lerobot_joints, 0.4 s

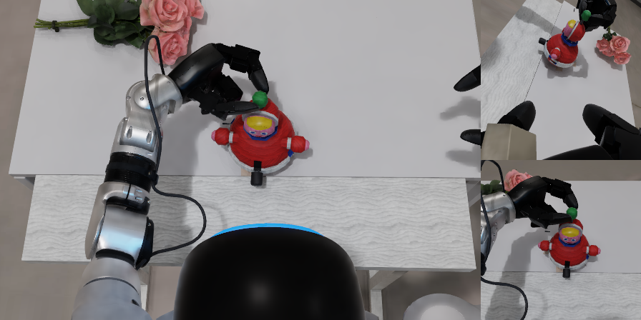R joints -80 -89 115 25 57 -52 -9, 299 -251 202, 13 83 -55, 89 14 43, 49, tips -12 47 129, -16 105 126, -48 36 55. L joints -52 18 -10 40 -10 2 -41, 338 13 182, -51 -86 0, 86 -51 3, 18, tips 17 72 123, 17 96 127, 51 47 52. Camera -1 2 845, 35 5 -93, -1 -100 -6
{"right_j1.pos": -80.1, "right_j2.pos": -88.8, "right_j3.pos": 115.1, "right_j4.pos": 24.6, "right_j5.pos": 57.4, "right_j6.pos": -52.1, "right_j7.pos": -8.8, "right_grip.pos": 51, "right_thumb_x.pos": -11.9, "right_thumb_y.pos": 47.3, "right_thumb_z.pos": 128.6, "right_index_x.pos": -16.4, "right_index_y.pos": 105.1, "right_index_z.pos": 125.8, "right_middle_x.pos": -47.5, "right_middle_y.pos": 36.4, "right_middle_z.pos": 55.3, "left_j1.pos": -52.4, "left_j2.pos": 17.8, "left_j3.pos": -9.9, "left_j4.pos": 40.1, "left_j5.pos": -10.0, "left_j6.pos": 1.5, "left_j7.pos": -41.5, "left_grip.pos": 18, "left_thumb_x.pos": 16.9, "left_thumb_y.pos": 71.7, "left_thumb_z.pos": 122.9, "left_index_x.pos": 17.0, "left_index_y.pos": 96.0, "left_index_z.pos": 127.4, "left_middle_x.pos": 51.4, "left_middle_y.pos": 46.8, "left_middle_z.pos": 52.1}

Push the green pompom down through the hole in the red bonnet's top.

{"right_j1.pos": -80.1, "right_j2.pos": -88.8, "right_j3.pos": 115.1, "right_j4.pos": 24.6, "right_j5.pos": 57.4, "right_j6.pos": -52.1, "right_j7.pos": -8.8, "right_grip.pos": 57, "right_thumb_x.pos": -11.8, "right_thumb_y.pos": 47.9, "right_thumb_z.pos": 128.6, "right_index_x.pos": -16.2, "right_index_y.pos": 104.5, "right_index_z.pos": 125.7, "right_middle_x.pos": -47.5, "right_middle_y.pos": 36.4, "right_middle_z.pos": 55.3, "left_j1.pos": -51.6, "left_j2.pos": 18.3, "left_j3.pos": -10.2, "left_j4.pos": 38.2, "left_j5.pos": -9.4, "left_j6.pos": 3.7, "left_j7.pos": -40.6, "left_grip.pos": 0, "left_thumb_x.pos": 16.9, "left_thumb_y.pos": 71.7, "left_thumb_z.pos": 122.9, "left_index_x.pos": 17.0, "left_index_y.pos": 96.2, "left_index_z.pos": 127.5, "left_middle_x.pos": 51.4, "left_middle_y.pos": 46.8, "left_middle_z.pos": 52.0}
